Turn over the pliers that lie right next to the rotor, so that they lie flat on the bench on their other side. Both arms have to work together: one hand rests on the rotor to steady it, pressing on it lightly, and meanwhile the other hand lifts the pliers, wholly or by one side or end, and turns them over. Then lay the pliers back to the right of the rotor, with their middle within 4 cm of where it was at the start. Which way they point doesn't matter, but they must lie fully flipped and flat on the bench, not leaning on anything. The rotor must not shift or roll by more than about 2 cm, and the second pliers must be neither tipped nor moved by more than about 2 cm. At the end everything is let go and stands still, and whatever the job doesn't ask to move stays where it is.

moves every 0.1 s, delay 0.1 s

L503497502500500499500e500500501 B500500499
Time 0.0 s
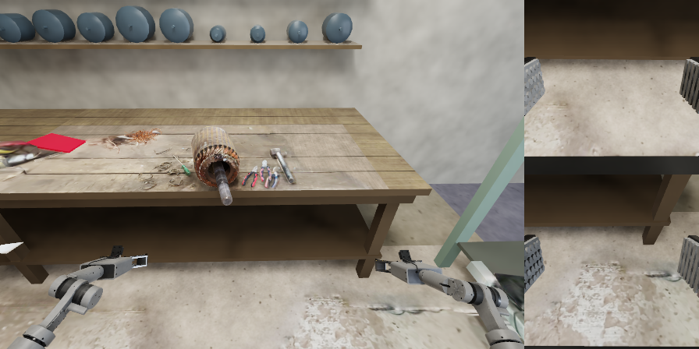C535 R612687388502568573600498499082e611632254 L387684392499567575600499502082e386632257 E500536

R500498502 L512487509502499495500e500500507
R500498502 L526475517503497489500e500499513
R500498501 L540462523503497484500e501498520
L553451526504498480500e502497526
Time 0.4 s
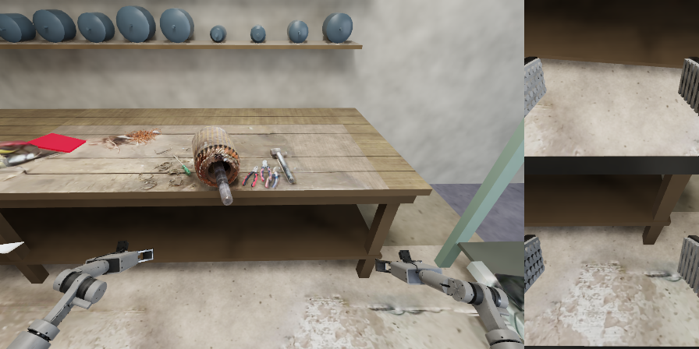C535 R612687388502568573600498499082e611632254 L396679396505566575599488505081e386631260 E500536

L563442525503498477500e502496530
L573435521501500475500e502494534
R500499502 L579428515500501474500e503492537
L582425506499503474500e504490537
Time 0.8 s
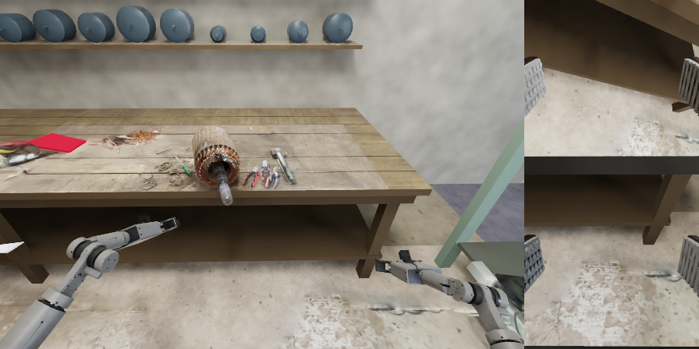C535 R612687388502568573600498499082e611632254 L424655404525560576588454507081e388629273 E500536

L584425495497505475500e505488537
L582428485494506477500e505486538
L577433475493508479500e506485537
L570439468492508482500e506484534
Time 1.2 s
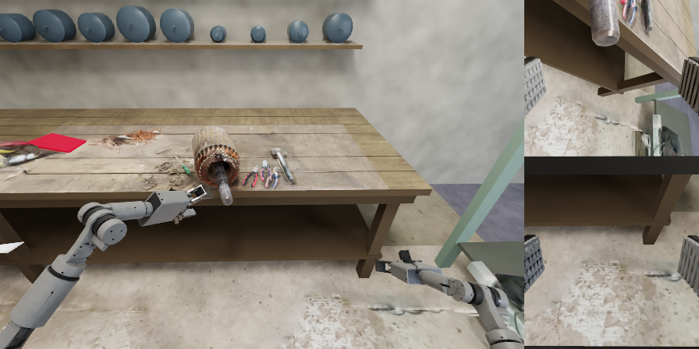C535 R612687388502568573600498499082e611632254 L459626399551552569566425507081e390625288 E500536

L561447463491508486500e506484532
L552455461492509490500e505484529
L541464463493508492500e504486523
L530473468494506494500e503488518
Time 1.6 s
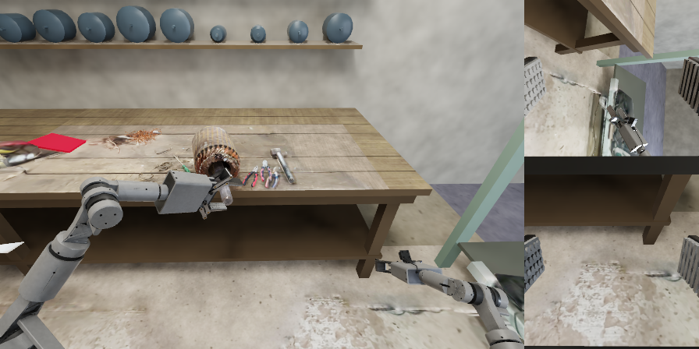C535 R612687388502568573600498499082e611632254 L484607383568549554551415512081e392619300 E500536

L520481476496504497500e503491513
L511489486498502499500e502494508
L504494495e500497504
L500498500
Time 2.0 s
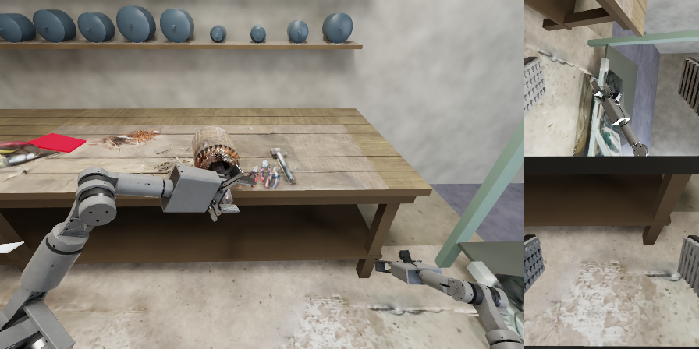C535 R612687388502568573600498499082e611632254 L492600374573549548549414514081e393615305 E500536

L499499501
L499499501
L499498501
L499498501
hold
R497500501499500501500e500500502
R486502504497500503500e497500510
R473504509495499506500e494500520
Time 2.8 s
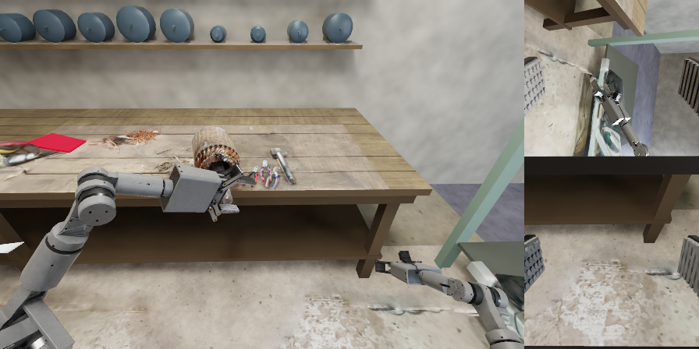C535 R611688388502569572600499498082e611632255 L491600374573549548549414514081e393615305 E500536

R458503514493499509500e490498530
R447500516490499511500e487496540
R437496516488498511500e483493547
R431490515486498511500e480489553
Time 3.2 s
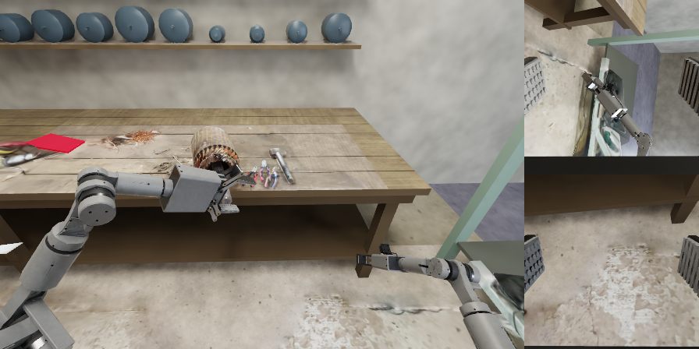C535 R593689392491578562599513498082e607631268 L491600374573549548549414514081e393615305 E500536

R427484511484498511500e478484556
R428475506483498509500e475478558
R431468500482499506500e473473558
R436461495482499503500e472467557
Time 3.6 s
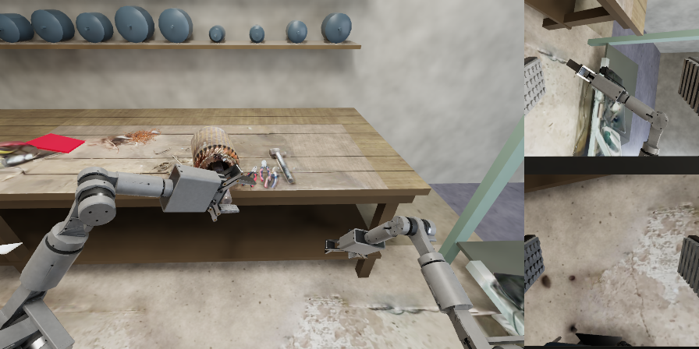C535 R563683394478589540596526494082e598623291 L491600374573549548549414514081e393615305 E500536

R443454490482499500500e471462554
R453449486483500498500e470458550
R463445483485501495500e471456543
R472445481486502493500e473455538
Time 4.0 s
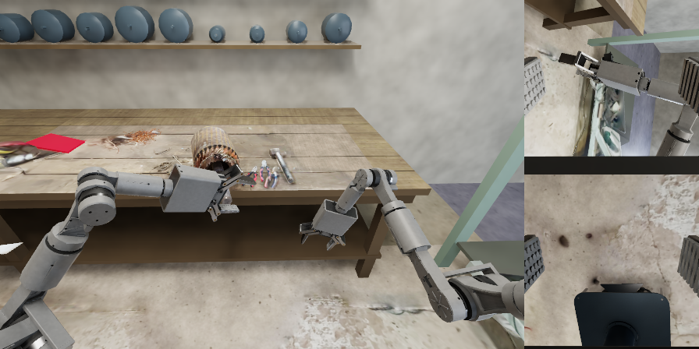C535 R542665388479597514596523486082e586608312 L491600374573549548549414514081e393615305 E500536

R479445481488502492500e474455532
R486448481490503491500e477458526
R491453482492503491500e481463520
R495460485494503493500e484469515
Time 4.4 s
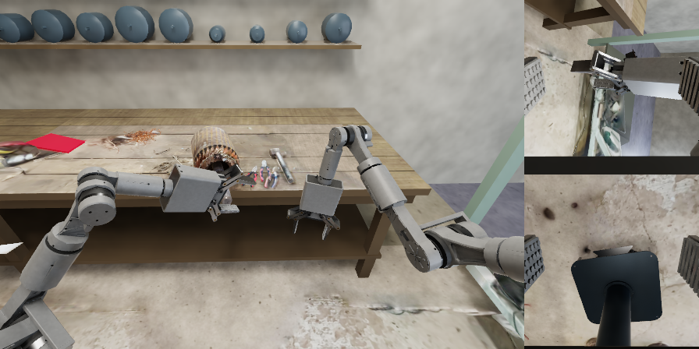C535 R535643379492600496597508479082e576591325 L491600374573549548549414514081e393615305 E500536

R497470489496502495500e489477510
R499483494498501497500e493486505
R500493498e497494502
hold
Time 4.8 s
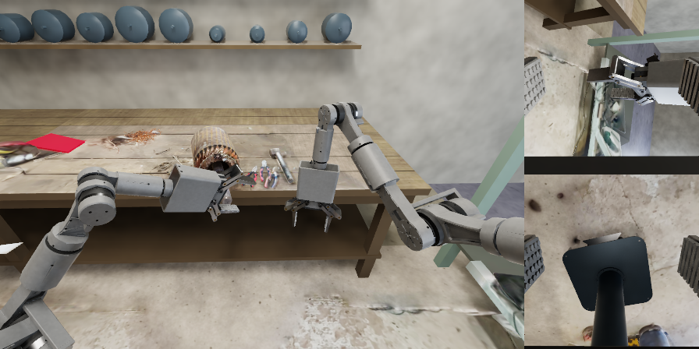C535 R534633375498600491597500476082e572583329 L491600374573549548549414514081e393615305 E500536

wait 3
B505502500
B510503500
B514505500
B517506500
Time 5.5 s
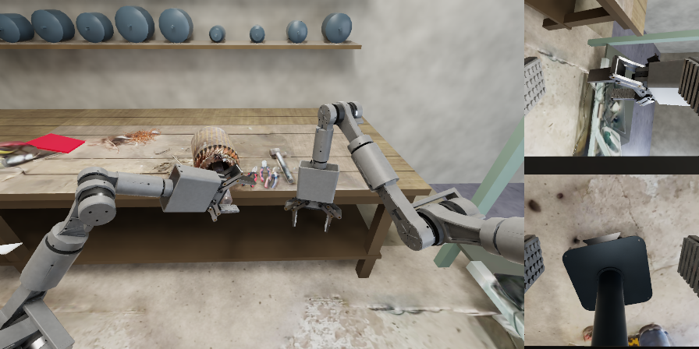C535 R534633375498600491597500476082e572583329 L491600374573549548549414514081e393615305 E500536

B518506500
B518506500
B518506500
B518506500
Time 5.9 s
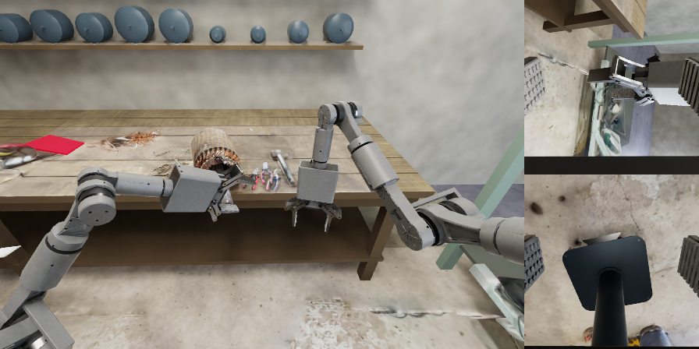C535 R534633375498600491597500476082e572583329 L491600374573549548549414514081e393615305 E500536

B518506500
B518506500
B518506500
B518506500
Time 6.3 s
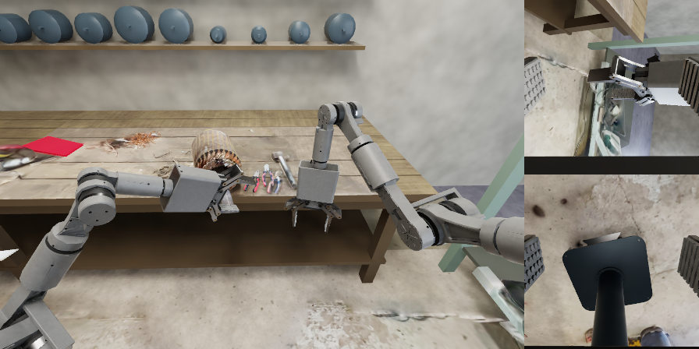C535 R534633375498600491597500476082e572583329 L491600374573549548549414514081e393615305 E500536

B518506500
B517506500
B517506500
B517506500
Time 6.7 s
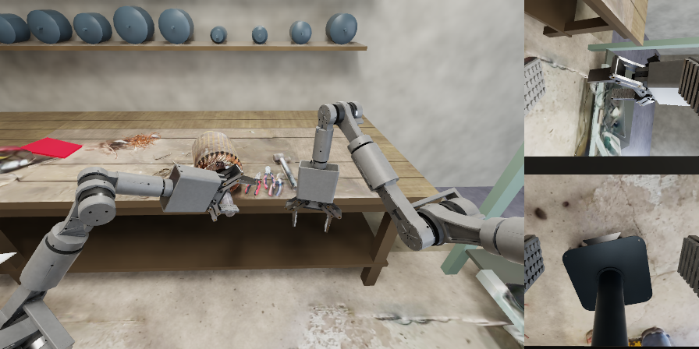C535 R534633375498600491597500476082e572583329 L491600374573549548549414514081e393615305 E500536

B518506500
B518506500
B518506500
B518506500
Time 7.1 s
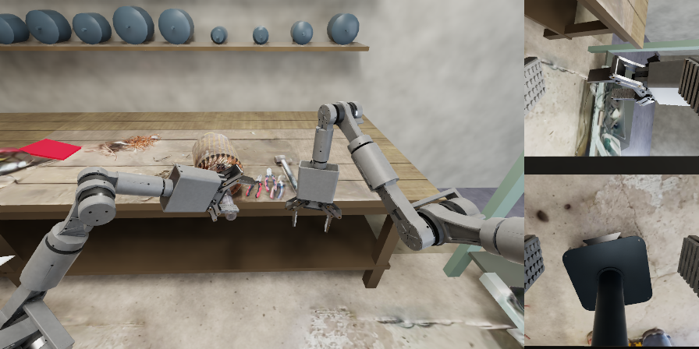C535 R534633375498600491597500476082e572583329 L491600374573549548549414514081e393615305 E500536

B518506500
B518506499
B518506500
B518506500
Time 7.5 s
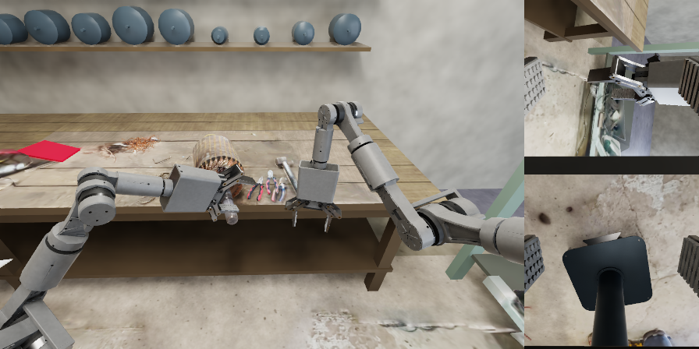C535 R534633375498600491597500476082e572583329 L491600374573549548549414514081e393615305 E500536

B518506500
B518506500
B518506500
B518506500
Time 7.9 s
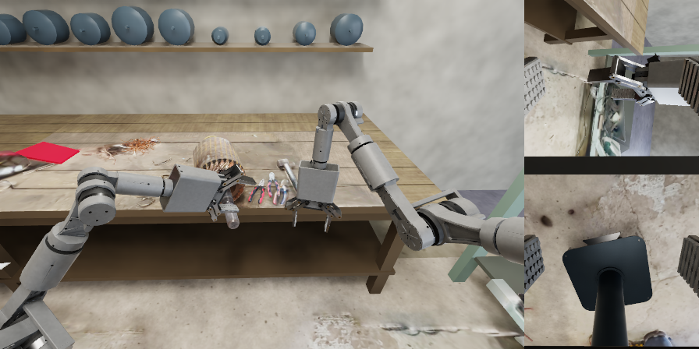C535 R534633375498600491597500476082e572583329 L491600374573549548549414514081e393615305 E500536

B518506500
B518506500
B517506500
B517506500
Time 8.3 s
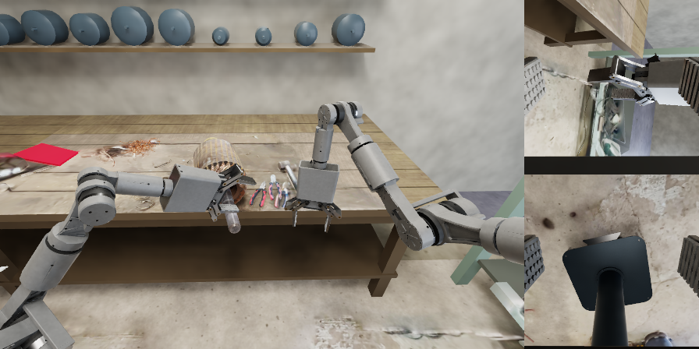C535 R534633375498600491597500476082e572583329 L491600374573549548549414514081e393615305 E500536

B517506500
B518506500
B518506500
B518506500
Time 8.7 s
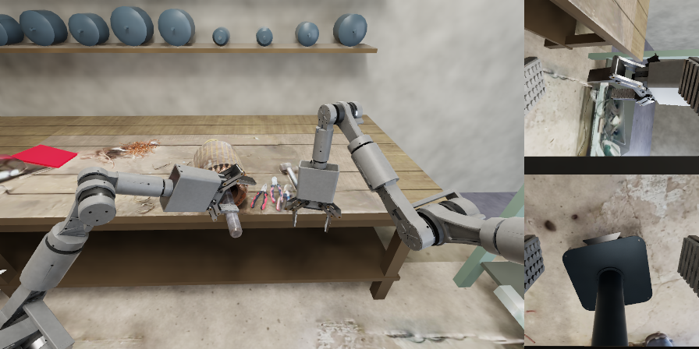C535 R534633375498600491597500476082e572583329 L491600374573549548549414514081e393615305 E500536

B518506500
B518506500
B518506500
B518506500
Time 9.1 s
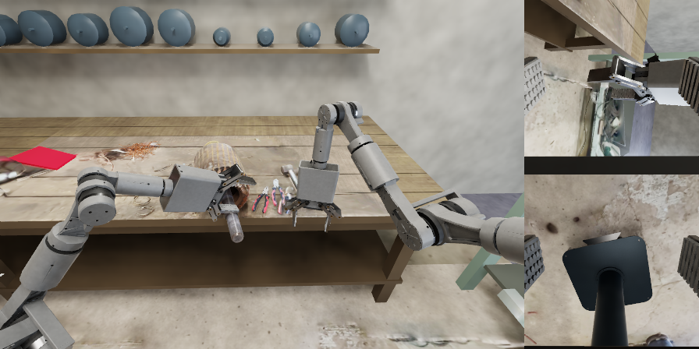C535 R534633375498600491597500476082e572583329 L491600374573549548549414514081e393615305 E500536

B518506500
B518506500
B518506500
B518506500
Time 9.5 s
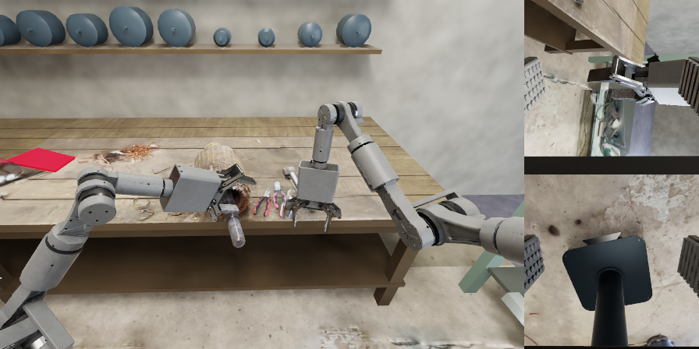C535 R534633375498600491597500476082e572583329 L491600374573549548549414514081e393615305 E500536

B517506500
B517506500
B517506500
B518506500
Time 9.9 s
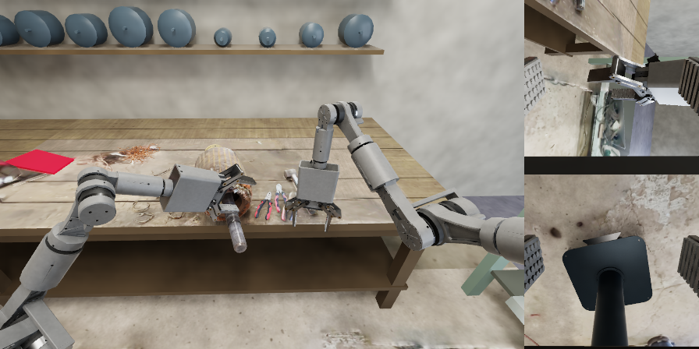C535 R534633375498600491597500476082e572583329 L491600374573549548549414514081e393615305 E500536

B518506500
B518506500
B518506500
B518506500
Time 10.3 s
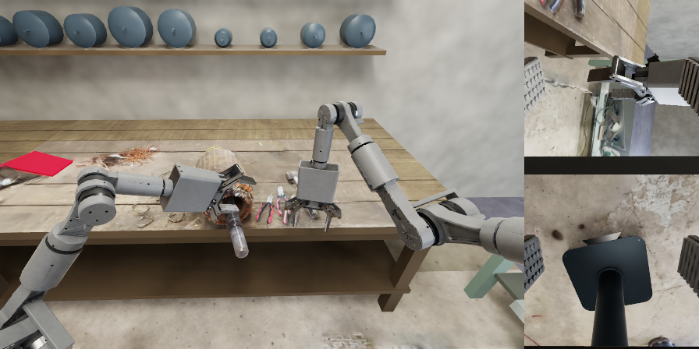C535 R534633375498600491597500476082e572583329 L491600374573549548549414514081e393615305 E500536

B518506500
B518506500
B518506500
B518506500
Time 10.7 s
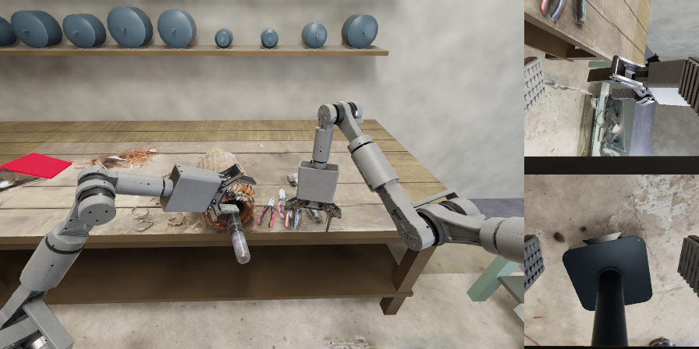C535 R534633375498600491597500476082e572583329 L491600374573549548549414514081e393615305 E500536

B518506500
B518506500
B517506500
B517506500
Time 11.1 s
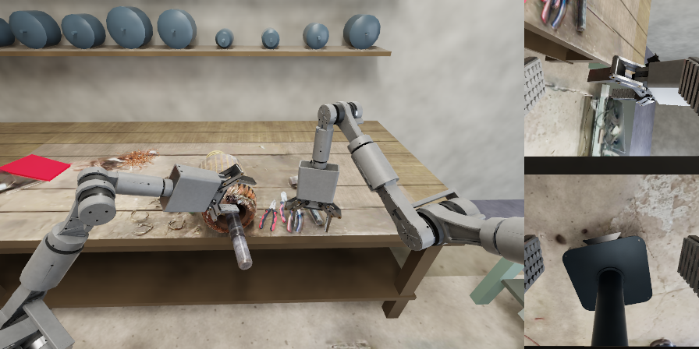C535 R534633375498600491597500476082e572583329 L491600374573549548549414514081e393615305 E500536

B517506500
B518506500
B518506500
B518506500
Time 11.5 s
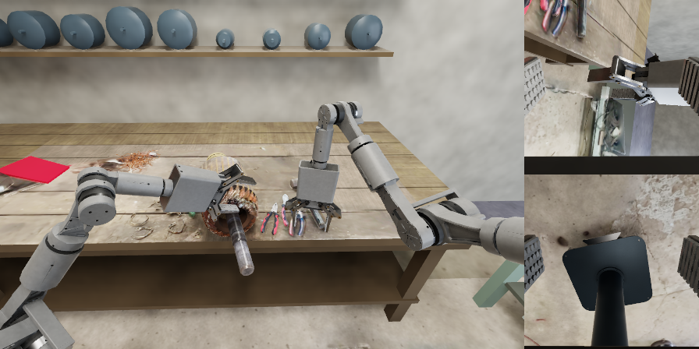C535 R534633375498600491597500476082e572583329 L491600374573549548549414514081e393615305 E500536

B518506500
B518506500
B518506500
B518506500
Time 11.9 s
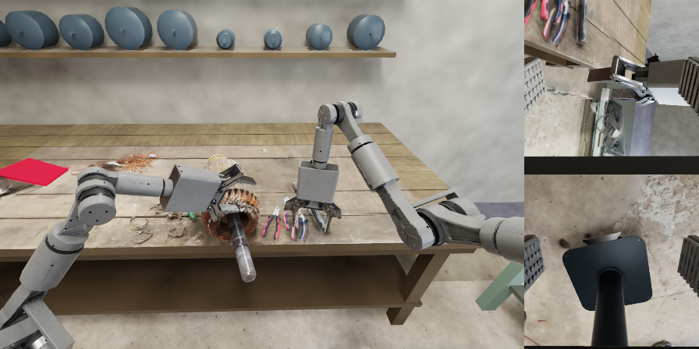C535 R534633375498600491597500476082e572583329 L491600374573549548549414514081e393615305 E500536

B518506500
B518506500
B518506500
B518506500
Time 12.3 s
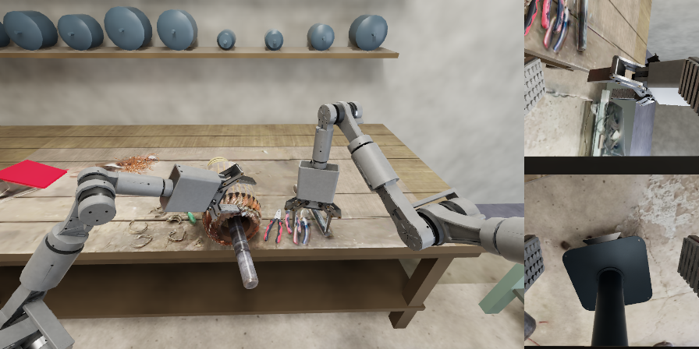C535 R534633375498600491597500476082e572583329 L491600374573549548549414514081e393615305 E500536

B518506500
B517506500
B517506500
B517506500
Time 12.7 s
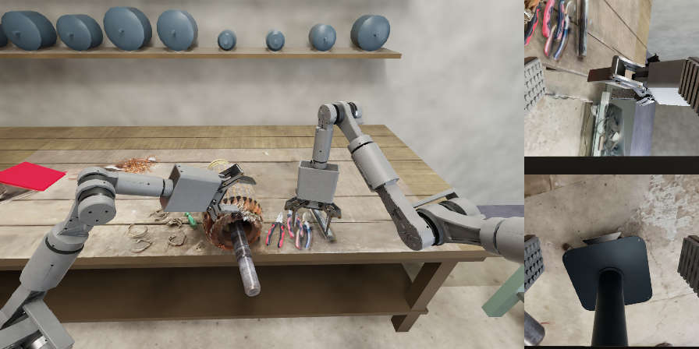C535 R534633375498600491597500476082e572583329 L491600374573549548549414514081e393615305 E500536

B518506500
B518506500
B518506500
B518506500
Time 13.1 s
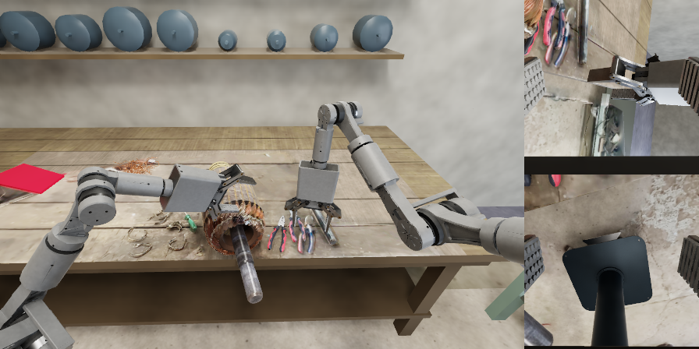C535 R534633375498600491597500476082e572583329 L491600374573549548549414514081e393615305 E500536

B518506500
B518506500
B518506500
B518506500
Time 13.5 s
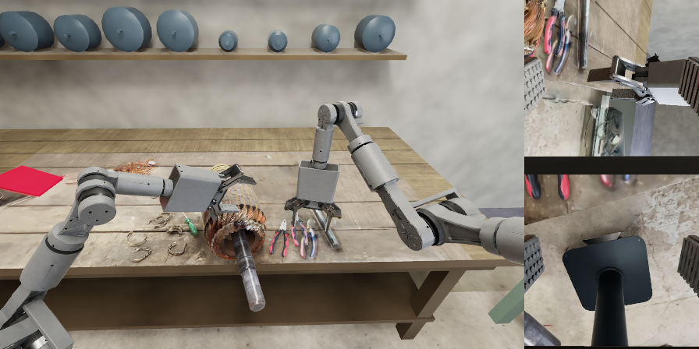C535 R534633375498600491597500476082e572583329 L491600374573549548549414514081e393615305 E500536

B518506500
B518506500
B518506500
B518506500
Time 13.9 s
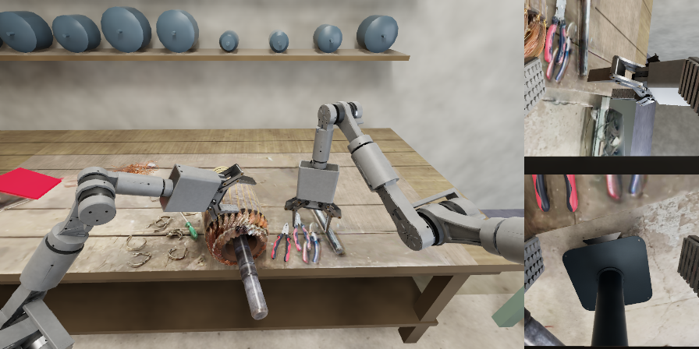C535 R534633375498600491597500476082e572583329 L491600374573549548549414514081e393615305 E500536

B518506500
B517506500
B517506500
B517506500
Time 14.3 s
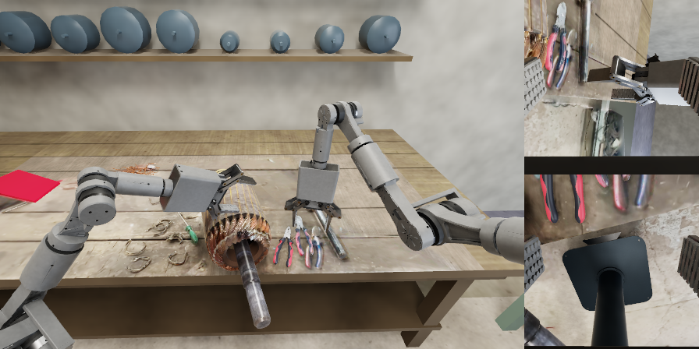C535 R534633375498600491597500476082e572583329 L491600374573549548549414514081e393615305 E500536

B518506500
B518506500
B518506500
B518506500
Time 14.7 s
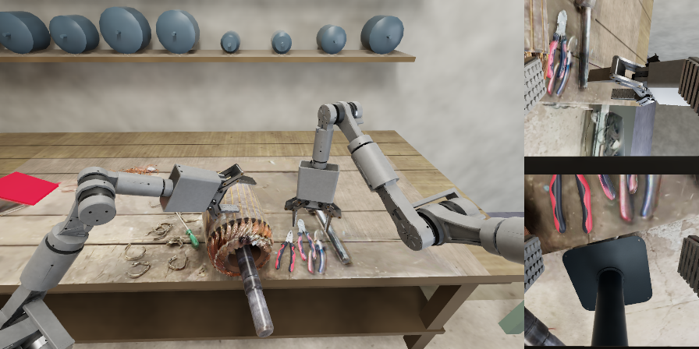C535 R534633375498600491597500476082e572583329 L491600374573549548549414514081e393615305 E500536

B518506500
B518506500
B518506500
B518506500
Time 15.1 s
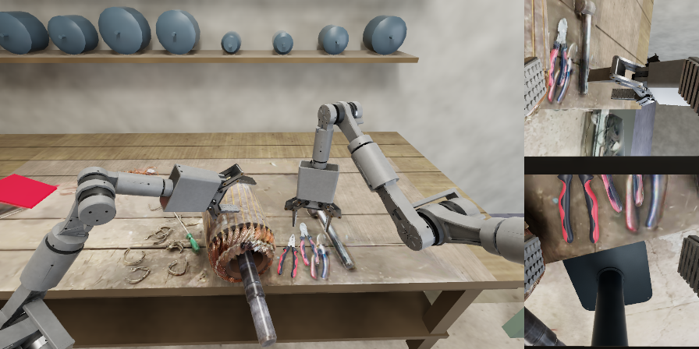C535 R534633375498600491597500476082e572583329 L491600374573549548549414514081e393615305 E500536

B518506500
B518506500
B518506500
B518506500
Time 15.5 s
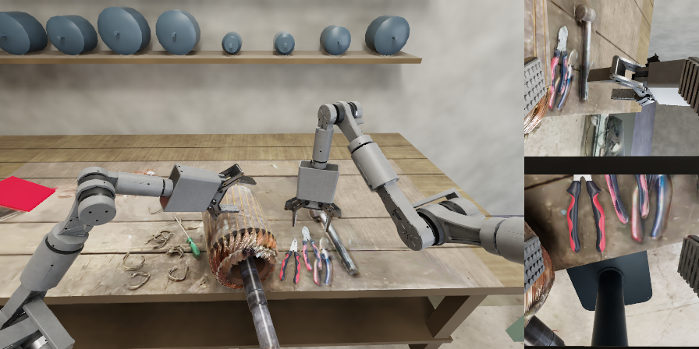C535 R534633375498600491597500476082e572583329 L491600374573549548549414514081e393615305 E500536

B517506500
B517506500
B517506500
B518506500
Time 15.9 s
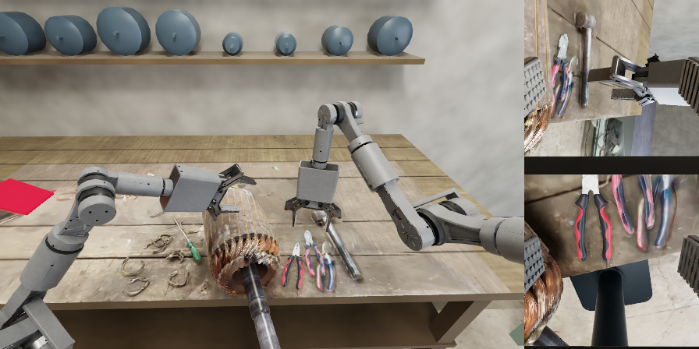C535 R534633375498600491597500476082e572583329 L491600374573549548549414514081e393615305 E500536

B518506500
B518506500
B518506500
B513504500
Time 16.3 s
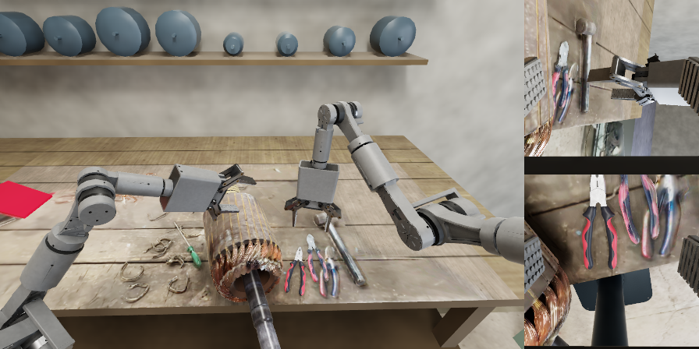C535 R534633375498600491597500476082e572583329 L491600374573549548549414514081e393615305 E500536

B508503500
hold
hold
hold
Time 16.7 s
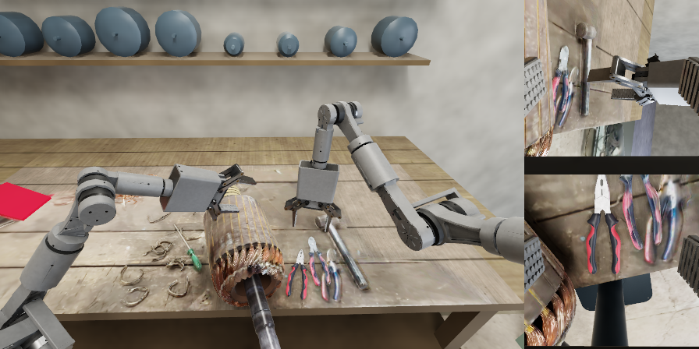C535 R534633375498600491597500476082e572583329 L491600374573549548549414514081e393615305 E500536

hold
R499508502499500500476 L499508505
R498515503499500500476 L498515510
R498523504498500500460 L497523515
R498529506497500500479 L495527517
R498532506496500500492 L495523513e487502494
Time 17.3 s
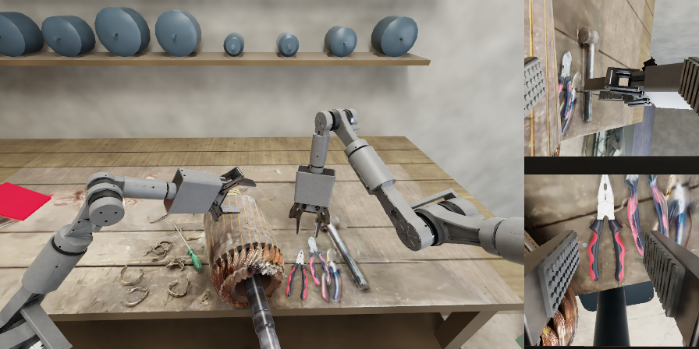C535 R533640377498599489597499476037e572583329 L491606379573548548548413513081e391616303 E500536

R498529505497500501500 L497515507e489500498
R499522504 L498510504
R499518504498500500500e501493504 L499507502
R499516503e500489505 L499506500
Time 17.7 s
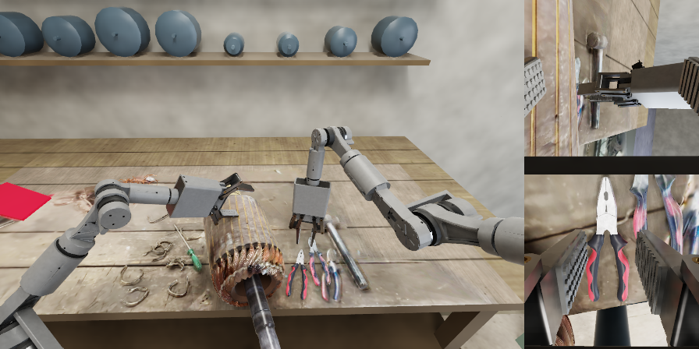C535 R532651379497599485597499476033e571582329 L490612382573548548548414514081e388617302 E500536

R499512502 L500505499
R500511502499500500500 L500504500
R499509502 L500503500
R499506501 L499503500
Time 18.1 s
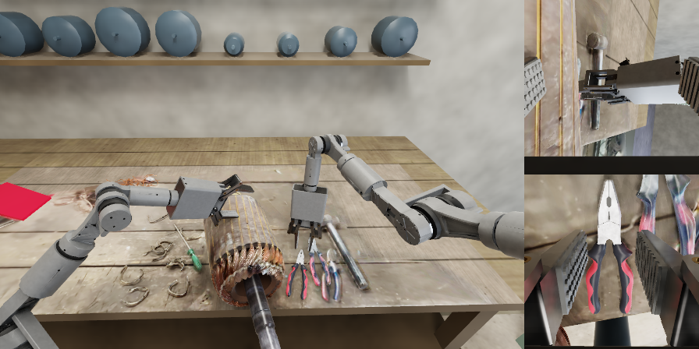C535 R532657379497599483597498476033e570580330 L490613382574548548548413513081e388617301 E500536

R499505501499500500500 L499504500e493499500
R500505501e499492503 L499505500e493499499
R500504501 L499506500
R500506501 L499506499
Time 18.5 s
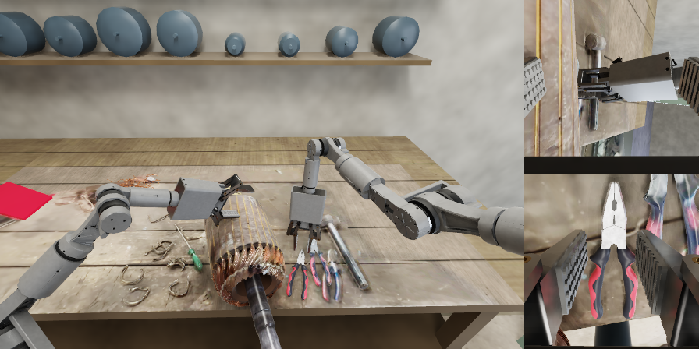C535 R531659380497598482597499476033e569577331 L490612382574547548547412513081e386617301 E500536

R500504501 L499505499
L500504500
L500503500
L499503500
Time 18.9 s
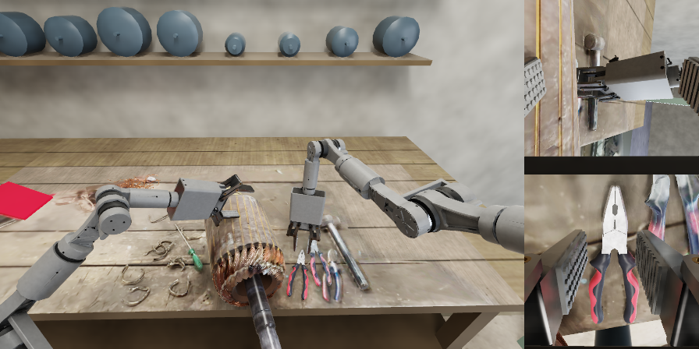C535 R532661380497598482597498476033e569577331 L490612382575546548546412512081e386617300 E500536

L499504500
L500503499
L500503499
L500503500
L499503500
L499504500
L499504500
L500503499
L500503499
L499504500
R500509499 L500502500
R501518499 L500500500
R502522497
R502523497 L500502499
R501519497e497496501 L500502499
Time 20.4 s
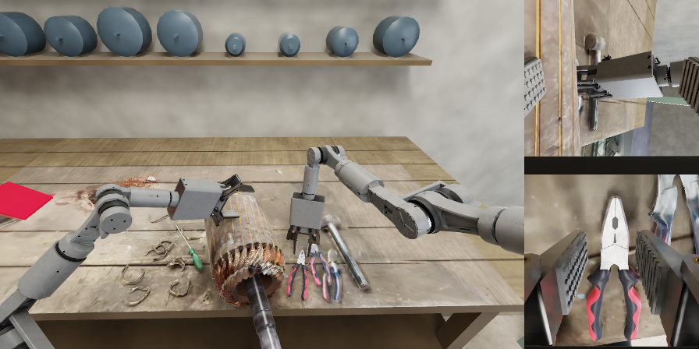C535 R532667381497599484597499476033e569577331 L490612382574546548547412513081e386617301 E500536

R500514496e497495501 L500503500
R501508498499500500495 L500503500
R501503500499500500495e496497500 L499502500
R500499500500500500495 L499502500
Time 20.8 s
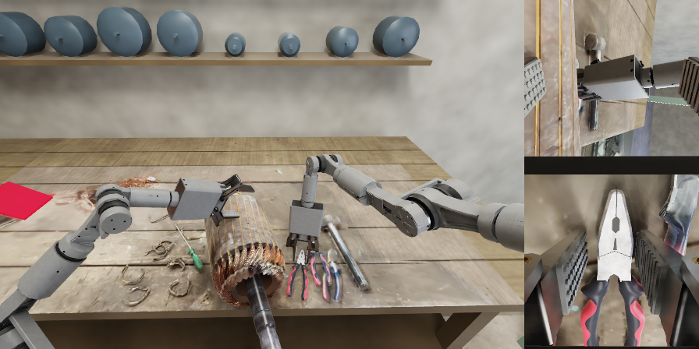C535 R532672380497598482597499477030e568576331 L490612382574546548547412513081e386617301 E500536

R498500499500501501490 L500503499
R500501499500501500495 L500503499
R500500500500500500490 L500502500
R500501500500500500490e501496502 L500502500
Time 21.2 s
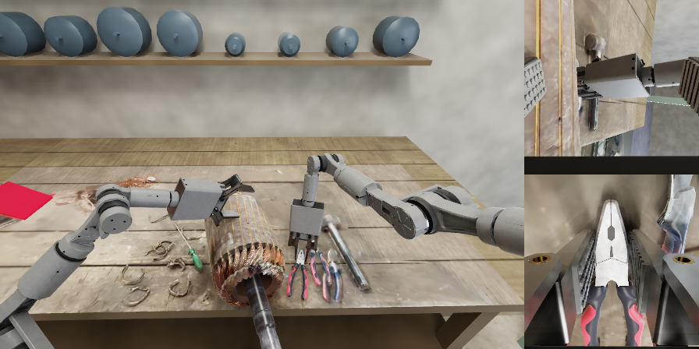C535 R532672380497598483597499476022e568577330 L490612382574546548547412513081e386617300 E500536

R500500499500500500495 L500502500
R502500500500500499495 L499503500
R501492500504500499495 L499503500
R500481499507500498505 L500502500
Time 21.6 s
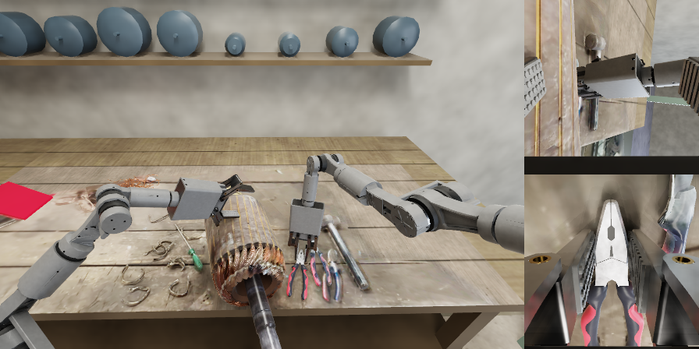C535 R532671380497599484597499476022e569578330 L490612382574546548547412513081e387617301 E500536

R500478499512499498500 L500502500
R499474500515498497500 L500503499
R499475500517497497500 L500503499
R500477500517496497500 L500502500
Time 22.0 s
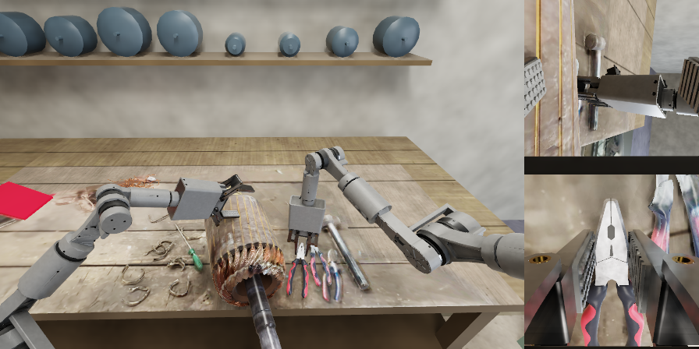C535 R531661380501600502597499478022e576593323 L490612382574546548547412513081e386617301 E500536

R499479499517495498500 L500502500
R498481499517495499500 L499503500
R498483499517495499500e520512493 L499503500e495498501
R498483500516494499500e520509495 L500502500
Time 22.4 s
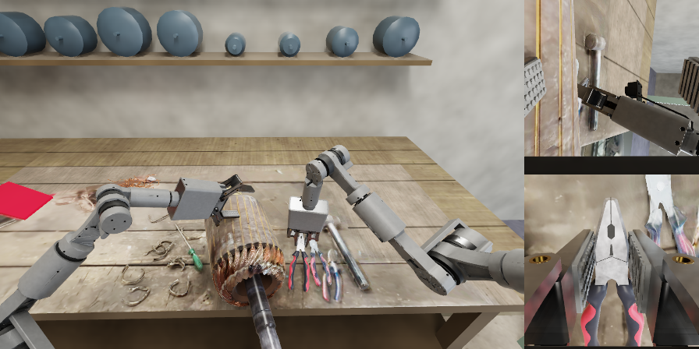C535 R530652380503596528599501484022e583601319 L490612382574546548546412513081e386617301 E500536

R499484500516493499500 L499503500
R498484500516494500500 L500503499
R498486499516494501500 L500502500
R498487499516493501500 L500502500
